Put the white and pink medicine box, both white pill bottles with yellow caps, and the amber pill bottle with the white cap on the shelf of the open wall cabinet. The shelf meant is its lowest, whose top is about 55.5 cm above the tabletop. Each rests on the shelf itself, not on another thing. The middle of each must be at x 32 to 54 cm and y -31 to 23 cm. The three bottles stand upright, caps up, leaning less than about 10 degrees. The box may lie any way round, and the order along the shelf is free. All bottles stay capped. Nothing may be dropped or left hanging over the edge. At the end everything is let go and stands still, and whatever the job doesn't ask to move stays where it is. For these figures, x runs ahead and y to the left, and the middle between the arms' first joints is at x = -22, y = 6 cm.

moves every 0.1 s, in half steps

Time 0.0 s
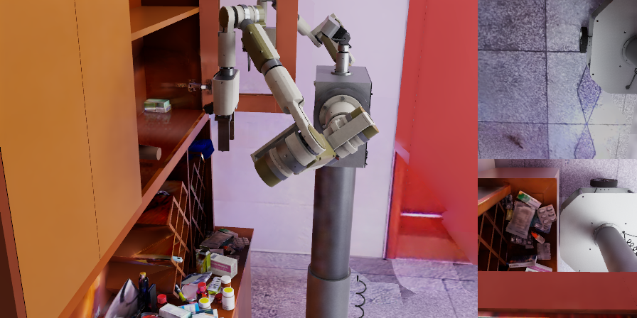C519 R521604815499600503599502486084 L491605577499600500512501599084

L494504503498498500500
L481514509490492501500
L460530520482486502500
L442546534477482505500
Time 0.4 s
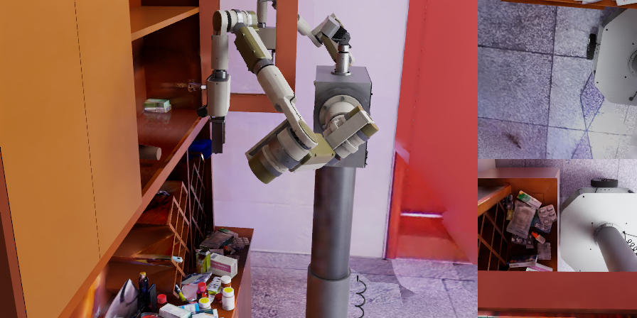C519 R521604815498600503599502486084 L484609579497600491501509600084

L430562548473480510500
L422580563470480514500
L420596582470484518500
L426612603475490522500
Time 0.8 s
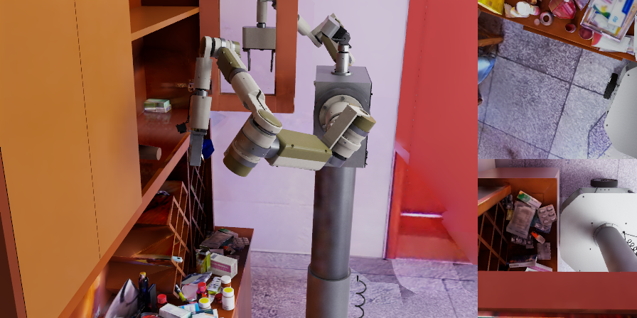C519 R521604815499600503599502486084 L467626594487595471483527595084

L439626626481496525500
L460636645491502523500
L486640661501506522500
L514638672511508521500
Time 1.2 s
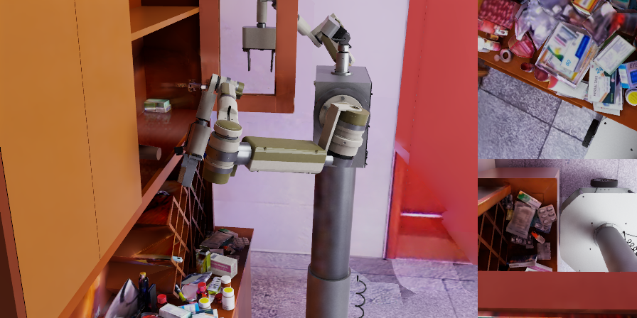C519 R521604815499600503599502486084 L458654625470590467475526593084

L541628676519512518500
L562612669522512511500
L574592651525510507500
L574570627525510503500
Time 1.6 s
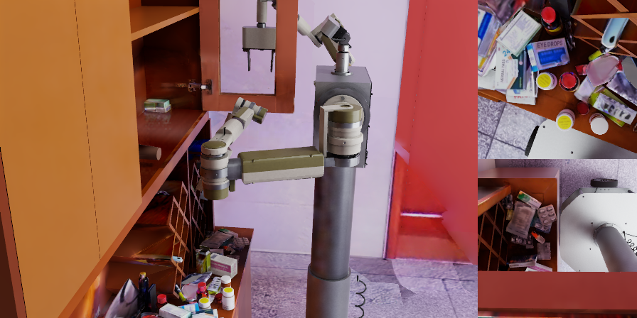C519 R521604815499600503599502486084 L468673656461590483478509597084

L564546594518508500500
L542524555510504501500
L519508522
L506502503
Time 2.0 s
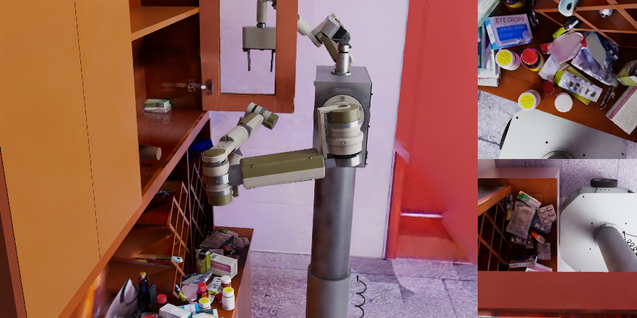C519 R521604815499600503599502486084 L476680669460591492481500598084

hold
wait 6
L498506502
L495526505504498497500
L489552510508496497500
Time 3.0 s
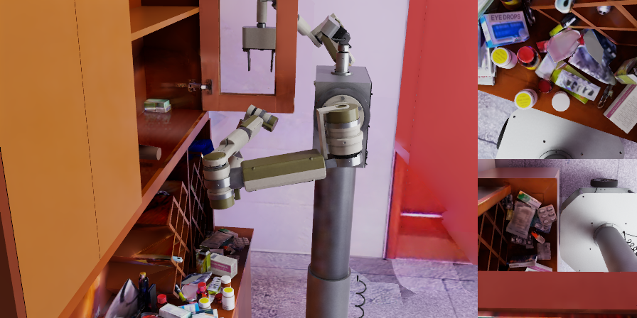C519 R521604815499600503599502486084 L476683670460592494481498598084

L485578508508492497500
L486602504508490497500
L491620495506490497500
L500636484504490497500
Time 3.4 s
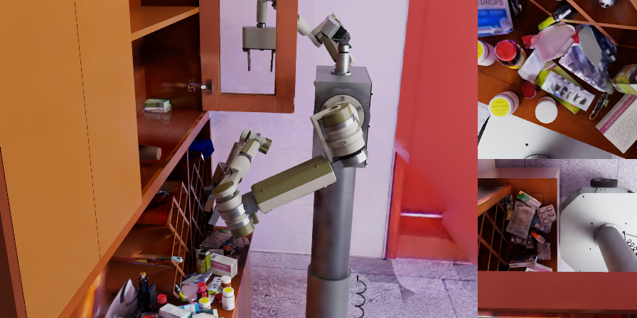C519 R521604815499600503599502486084 L473705671461592497474493596084

L513646474502490498500
L529652464498492498500
L542648456494494499500
L554636452492496499500
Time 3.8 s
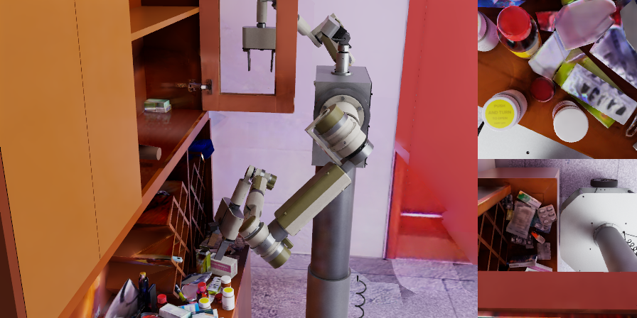C519 R521604815499600503599502486084 L478735663461592493469494595084

L558618454492500499500
L557596458492502499500
L548570467494500499500
L531542479496500501500
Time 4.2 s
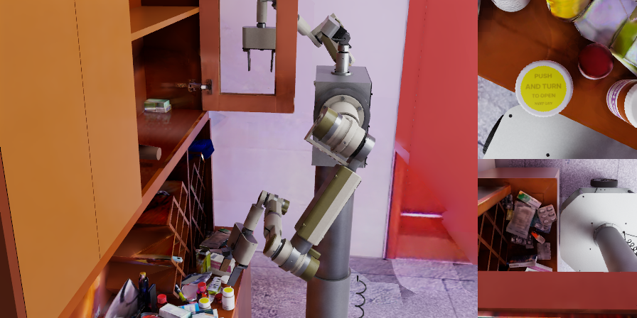C519 R521604815499600503599502486084 L487752656461591489470499595084

L513516492
L504504497
hold
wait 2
L500510500500500500495
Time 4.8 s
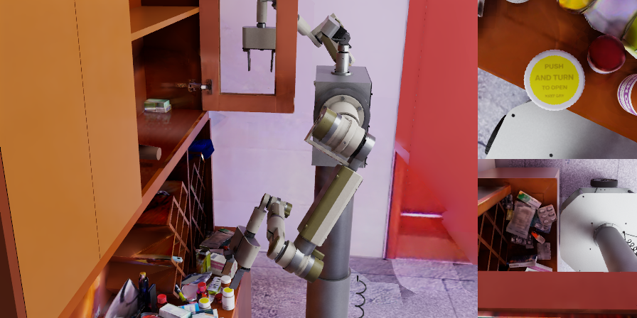C519 R521604815499600503599502486084 L489754655461591488470499595083

L498520498500500500495
L497526496500500498492
L497526494500500498492
L499526496500500500492
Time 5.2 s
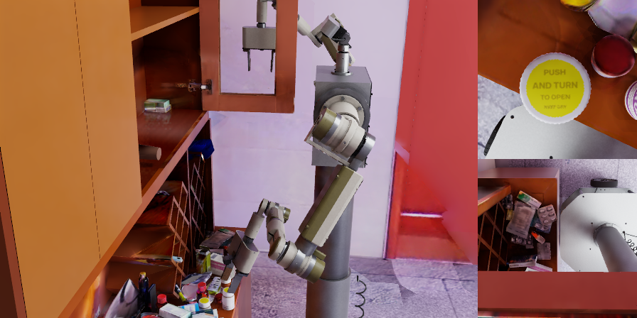C519 R521604815499600503599502486084 L488759654461591488470500595074

L500526498500500500492
L500524498500500500492
L500524498498500500492
L502516500500500500492
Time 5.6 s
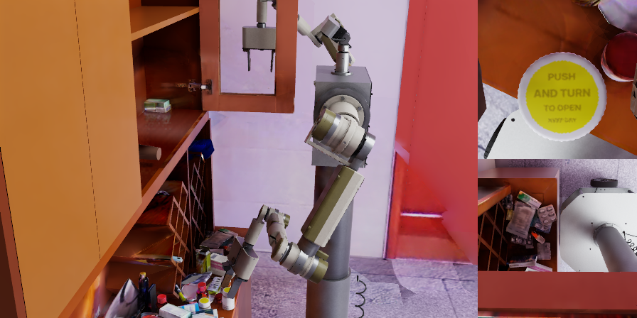C519 R521604815499600503599502486084 L488764653461591488470500595063

L502510500500500500492
L500510498500500500492
L500506500500500500492
L500502500500500500492
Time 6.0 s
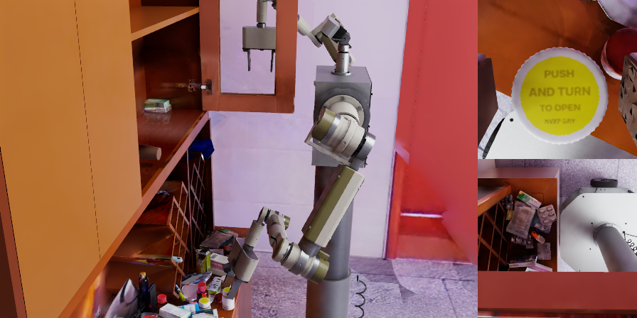C519 R521604815499600503599502486084 L488766654461591488470500595052

L500500500500500500492
L500500500500500500492
L502500500500500500492
L502500500500500500492
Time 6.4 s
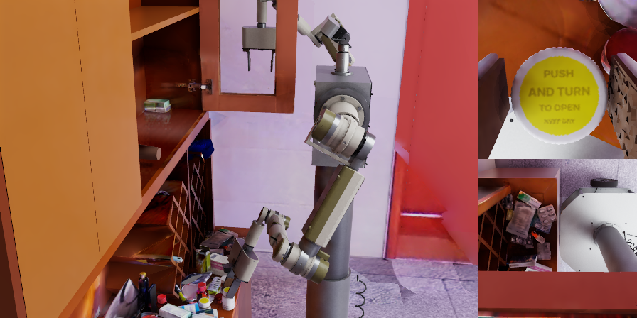C519 R521604815499600503599502486084 L488766654461591488470500595042

L500500500500500500492
L500500500500500500492
L500500500500500500495
L500500500500500500492
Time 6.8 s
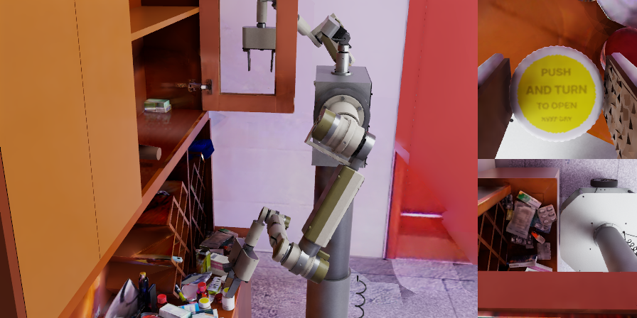C519 R521604815499600503599502486084 L488765654461591488470500596038

L500500500500500500495
L500500500500500500492
L500500500500500500495
L500500500500500500495
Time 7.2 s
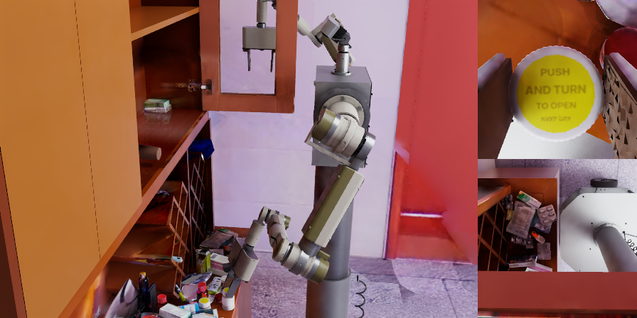C519 R521604815499600503599502486084 L488765654461591488471500596037

L500488500500500500506
L500476500
L500460500
L500448500
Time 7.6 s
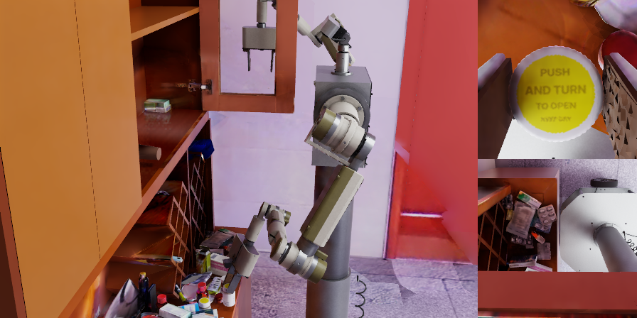C519 R521604815499600503599502486084 L489760654461591488470500595037

L498468502
L498492500
hold
hold
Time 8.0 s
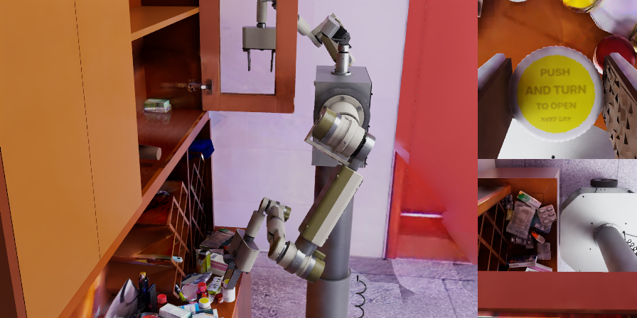C519 R521604815499600503599502486084 L489757654461591488471500596037

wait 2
L500474500
L498448502
L493418507
L489398508
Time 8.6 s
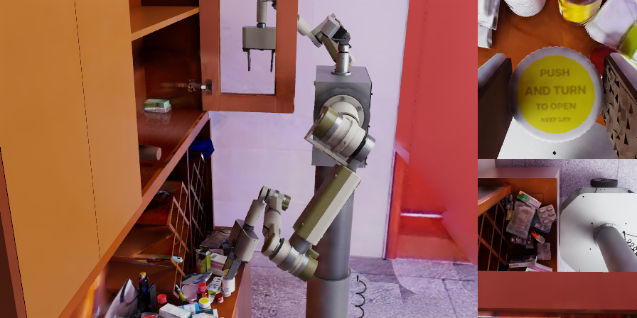C519 R521604815499600503599502486084 L488744654462591487470501595037

L481390511
L478392515
L470394518
L465394523
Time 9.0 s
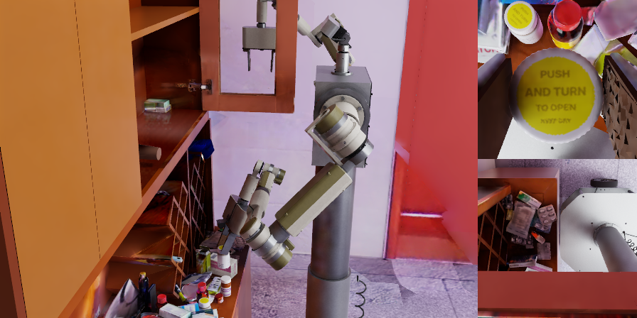C519 R521604815499600503599502486084 L483722656462592487470501595037

L459396526500506502500
L455398528500512502500
L455398526500516502500
L457396524500516502500
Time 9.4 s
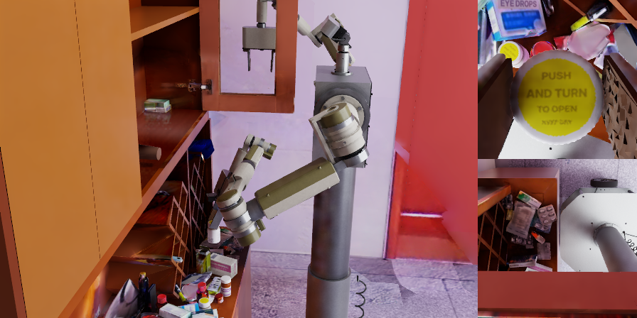C519 R521604815499600503599502486084 L475701662461592491478501598037

L460394520500516502500
L464394517500516502500
L467392513500516502500
L471390510500516502500
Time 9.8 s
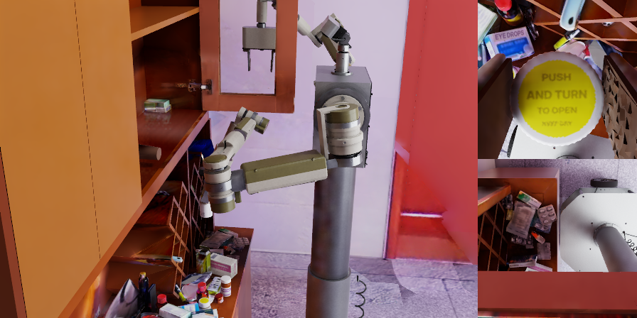C519 R521604815499600503599502486084 L469682666460592495489500599037

L475388508500516502500
L477388505500516502500
L478388503500516502500
L480388501500516502500
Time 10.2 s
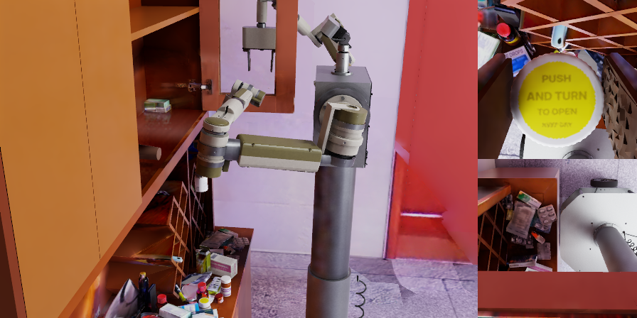C519 R521604815499600503599502486084 L465657667460592501504500600037

L480388501500516502500
L480388501500516502500
L476390503500510502500
L472390504
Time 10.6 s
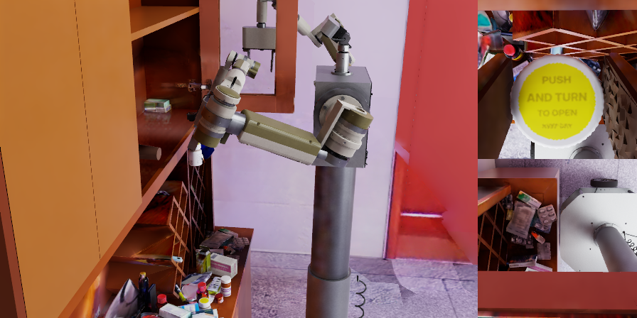C519 R521604815499600503599502486084 L460634667460591505513500599037

L456398506
L443406508
L441424508
L441438508
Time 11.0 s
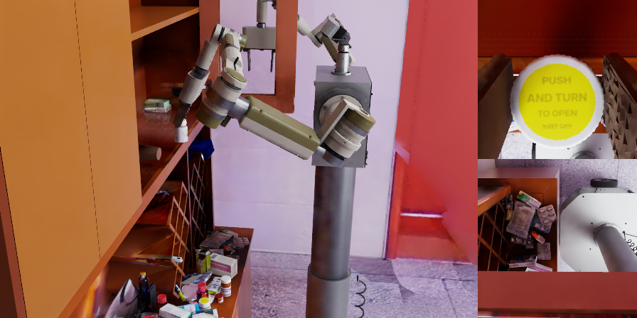C519 R521604815499600503599502486084 L450617669459591505513500599037

L469468506
L492492503
hold
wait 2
L465522507
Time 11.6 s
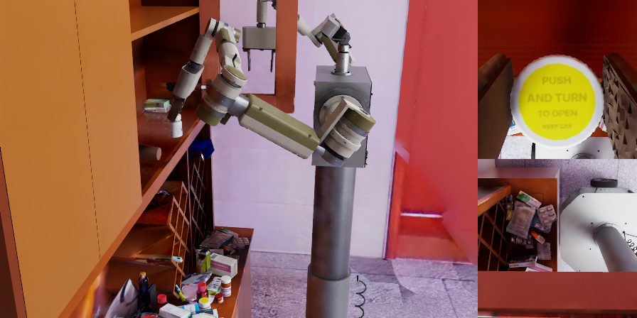C519 R521604815499600503599502486084 L445614669459591505513500599037

L399566516
L391584515
L448550505
L490514501
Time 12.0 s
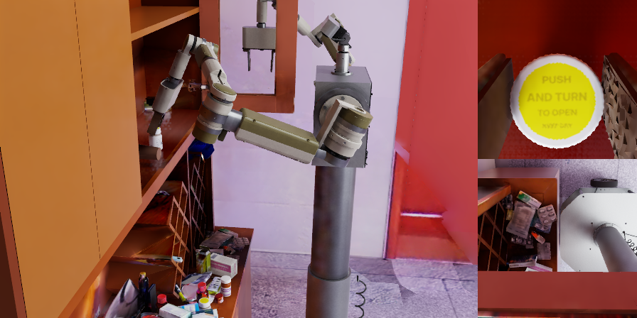C519 R521604815499600503599502486084 L429625671459591505512500599037

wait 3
L500502500
L500504500
L500506500
L500506500
L500504500
